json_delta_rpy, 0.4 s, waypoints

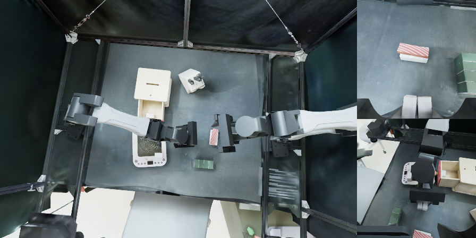R -58 -142 261, -14 75 -65, 98 18 -1, 74. L -51 -45 45, 7 -70 -71, -99 -10 1, 44. Camera -149 -10 1048, 18 1 -98, 9 -100 0

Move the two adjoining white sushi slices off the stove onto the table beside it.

{"right": {"position": {"x": 0.0, "y": -0.1, "z": -0.2}}, "left": {"position": {"x": 0.5, "y": -0.3, "z": -20.1}, "rotation": {"roll": 1.4, "pitch": -0.4, "yaw": 0.0}, "grip": 0.51}}
